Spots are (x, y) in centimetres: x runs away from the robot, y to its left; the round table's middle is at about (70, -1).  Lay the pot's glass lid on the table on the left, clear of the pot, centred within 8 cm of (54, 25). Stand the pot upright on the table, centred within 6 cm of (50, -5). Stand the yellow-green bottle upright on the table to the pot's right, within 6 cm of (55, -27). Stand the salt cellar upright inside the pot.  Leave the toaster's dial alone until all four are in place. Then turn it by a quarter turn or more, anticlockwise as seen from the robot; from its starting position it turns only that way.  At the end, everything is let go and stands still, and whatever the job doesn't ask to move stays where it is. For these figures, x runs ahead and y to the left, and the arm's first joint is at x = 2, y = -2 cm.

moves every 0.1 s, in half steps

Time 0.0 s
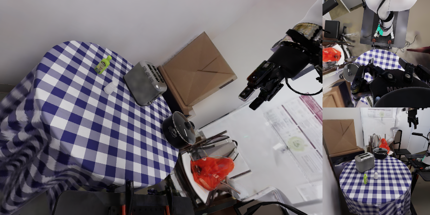C526 R589502327519594472406509468088e611438232

R515516517502500500500
R530532536504500503500
R558558565506500503500
R582578589508500503500
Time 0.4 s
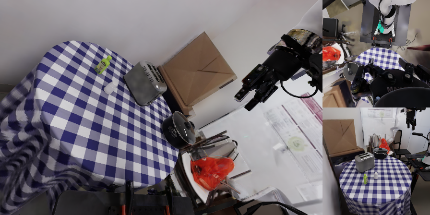C526 R592506332517595474405508469088e611438234

R598592604507498505500
R605600610507498505500
R604600612507498505500
R604598612508498503500
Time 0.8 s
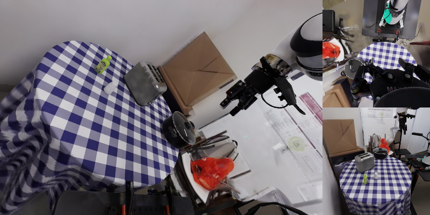C526 R606521347513597479405506471088e611436243

R602598613508496503500
R602596613508496503500
R602596615508496503500
R603594617508496503500
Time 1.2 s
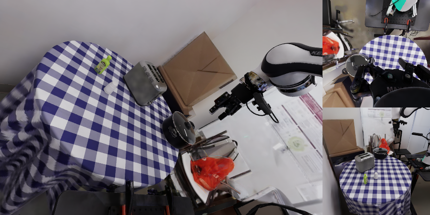C526 R620536362510598484404505471088e611436257

R605592622510496504500
R604594624510498504500
R600596625509498506500
R596596626507498507500
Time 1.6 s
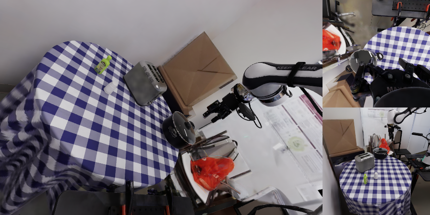C526 R635549378509599490404505471088e612439274

R595598628507498509500
R597598631508498510500
R599600633508498510500
R601602633511498508500
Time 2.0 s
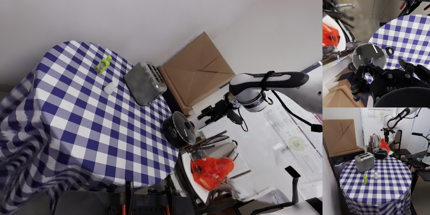C526 R648563393505600494404503471088e614447293

R599600631511498508500
R595598630511498508500
R579584615509498508500
R566570601509498508500
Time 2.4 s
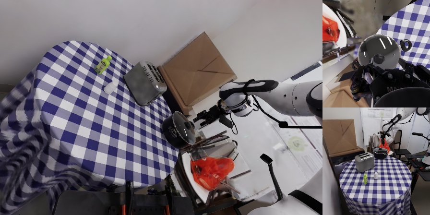C526 R662577408503600498404502472088e619458308

R540544574507498505500
R521522552505498505500
R508504536503496505500
R501496527503496505500
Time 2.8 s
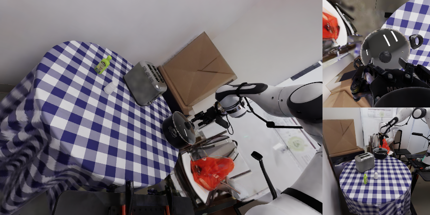C526 R666581414503600500404502472088e622465314

R499494518503498505500
R500496512501498506500
R501500506
R501502504
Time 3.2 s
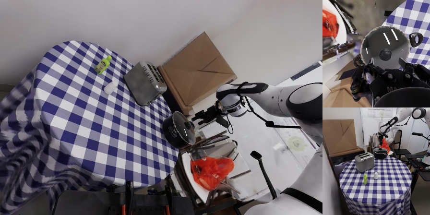C526 R665581415501600501404501471088e623466314

hold
hold
hold
hold
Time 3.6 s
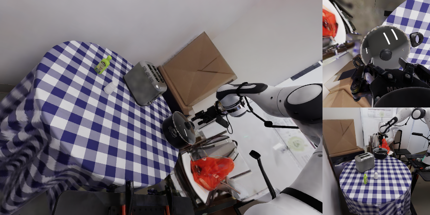C526 R666581416500600500404500471088e623467315

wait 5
R490518498
R478540500
R478560500
R484574501
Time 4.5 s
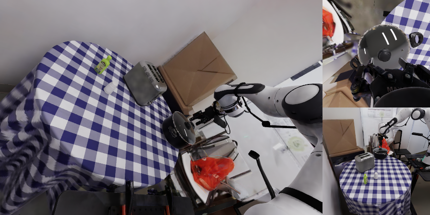C526 R663585415499600499405498470088e623468316

R493560503503502496495
R499540504505502497495
R501518504505502497492
R499504504505502497500
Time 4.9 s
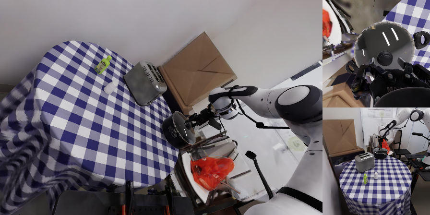C526 R663592415499600498405499470081e623471318

R499498504505502497493
R499498504505502497500
R498498502504502499493
R496498497
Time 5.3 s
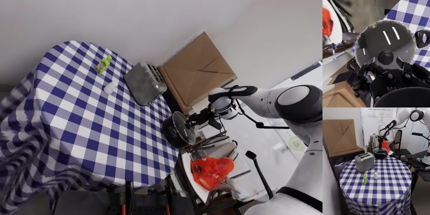C526 R663592416500600500405500470073e623471318

R497498495500502500493
R497496493
R497494495500502500460
R499492496500502500460
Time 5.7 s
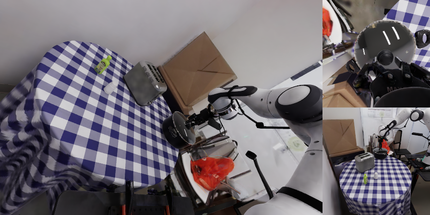C526 R663592416500600501405500470061e623471318

R500494498500502500460
R500496498500502500460
R499488496498500500460
R499474496498500500460
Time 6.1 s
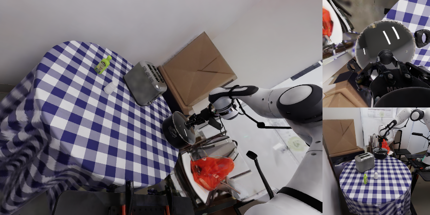C526 R663591416500600501404500471047e623470317

R499450496498500500460
R499428496498500500460
R500412498
R505406497
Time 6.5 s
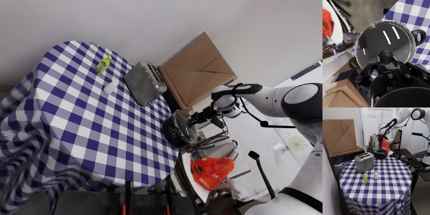C526 R662585416499600501404500471047e622467316

R507426497
R507450495
R509470495
R509482495
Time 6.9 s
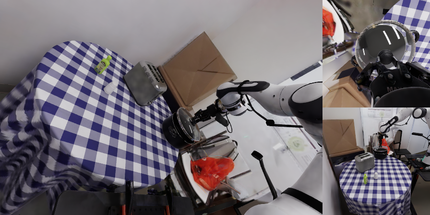C526 R661580416499600502404499471047e622465313

R509482497
R510480500
R510480502
R508482503
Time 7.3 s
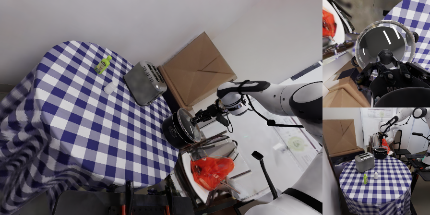C526 R662578415499600501404500471047e622464313

R505488505
R503494505
R502502502
R502504502
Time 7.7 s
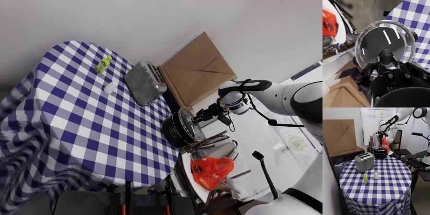C526 R662577416500600500404500471047e622464313

R502506502
R502506502
R502506502
R502506502
R502506502
R502504502
R502504502
R502502502
R501500504
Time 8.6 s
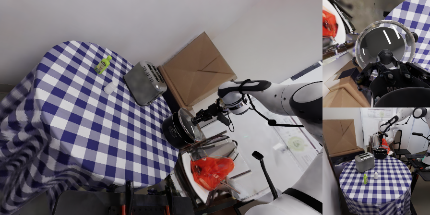C526 R662577415500600500404500471047e622464313

R501500504
hold
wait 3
R474502487
R448504475
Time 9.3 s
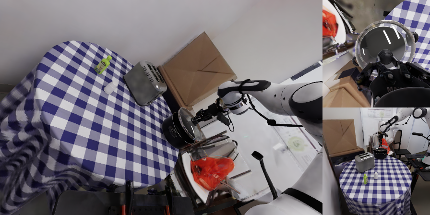C526 R662578416500600500404500471047e621464313

R402508455
R365510434
R338504415
R326500403
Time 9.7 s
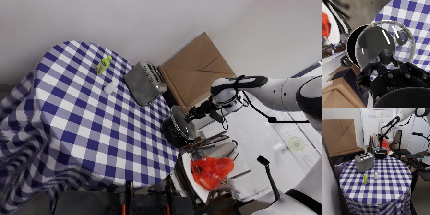C526 R645582411501600499404500471047e615460310

R327496395
R330494391
R336494392
R338496395
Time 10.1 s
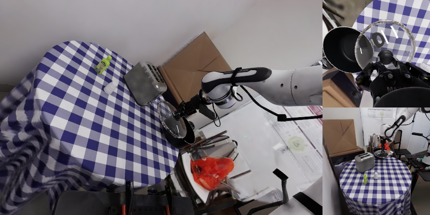C526 R619583401501600499404500471047e607453303

R339498399
R339498401
R340500405
R341500409
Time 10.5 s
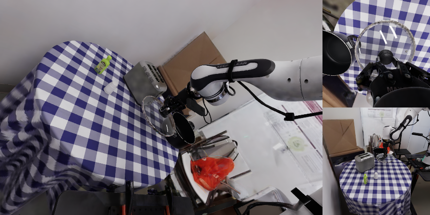C526 R594585390501600499404500471047e601449297

R340500415
R341500420
R343500424
R344500428
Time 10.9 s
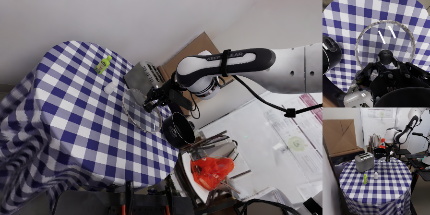C526 R568587381501600499404500471047e594448294

R345502434
R344504440
R343508446
R340514454
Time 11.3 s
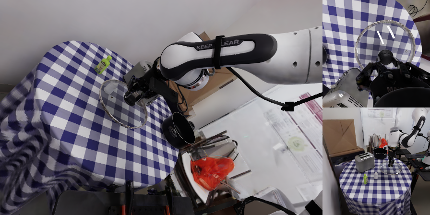C526 R543587373500600500404500471047e587449292

R338526462
R338536464
R361572470
R382604475
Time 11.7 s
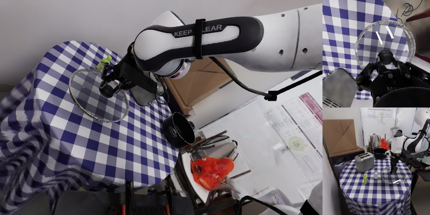C526 R520592367500600500404500471047e578454295

R429624488
R464634500
R489610506
R499580508
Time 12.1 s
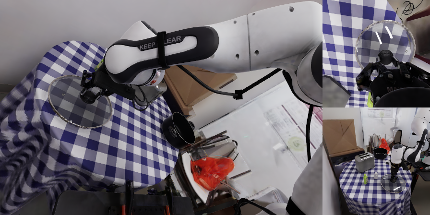C526 R513610365501600500404501471047e569464302

R499550506
R497530504
R498512500
R498504498
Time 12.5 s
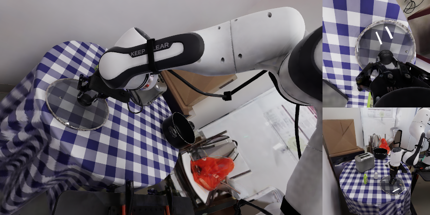C526 R513615366501600500404500471047e567468305

R501502494
R503502494
R503502492
R503502492
R503502492502500500533
R503502492502500500533
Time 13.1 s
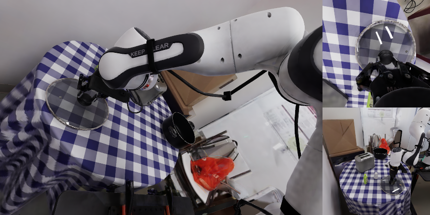C526 R513615367500600501404500471050e567468305

R503502492500500500533
R506502491500500500527
R506502489498500500518
R506502491498500500509
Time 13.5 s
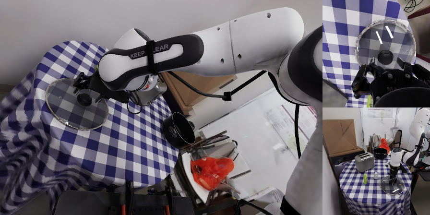C526 R513616366500600501404500471080e567468305

R503500492
R503498496
R500496498
R500496498
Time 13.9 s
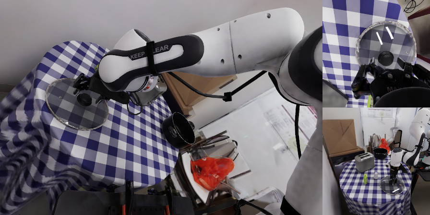C526 R513616366500600501404501471081e567468305

hold
hold
hold
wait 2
R506470503500506500500
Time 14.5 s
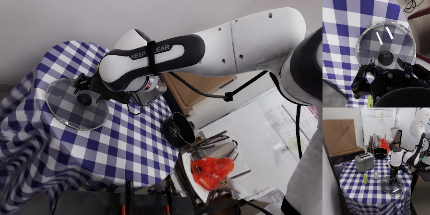C526 R513615366500600501404500471081e568467304

R513440504500512500500
R555418520500522500500
R600406534498530498500
R646424546496534497500
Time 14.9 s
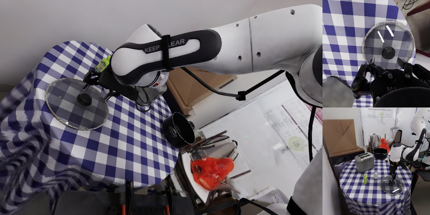C526 R520606370500600502402501480081e572462302

R672446552496536499500
R678466551496536499494
R676478551496534501494
R667482553496532501493
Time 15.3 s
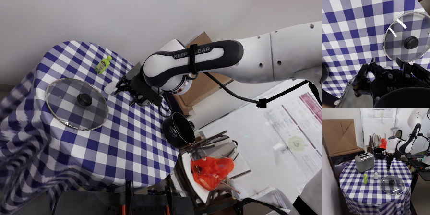C526 R547600380501600502400501500074e583456301

R662482561498532502500
R657482568498532502500
R656482572497530504500
R653482577495530503500
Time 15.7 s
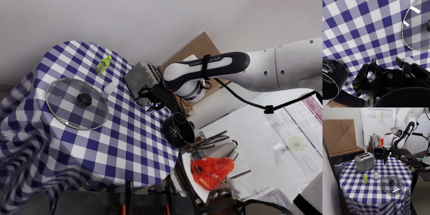C526 R572598389502600502402501519072e591455303

R649480587495528503500
R648482595495526503495
R645486602496526501495
R644494608496524501494
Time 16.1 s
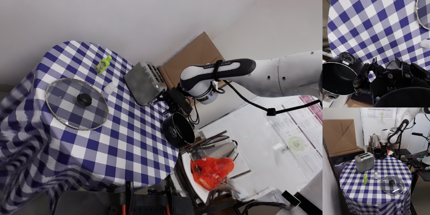C526 R596592401502600502406501535067e599456306

R641502614496524501500
R640506620497522504500
R641508624497520504500
R641508624497520504500
